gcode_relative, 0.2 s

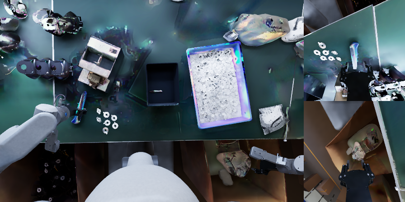R -8 -556 15, -28 18 -94, 87 -37 -33, 49. L 254 285 64, 8 -1 -100, 27 96 1, 64. Camera 301 6 877, -1 -6 -100, 1 -100 6

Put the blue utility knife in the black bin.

T1 G91 G1 X0.0 Y0.0 Z0.0 A0.0 B-0.2 C0.0 S49.4
T2 G91 G1 X-0.9 Y-2.2 Z-12.2 A0.0 B0.0 C0.0 S62.5
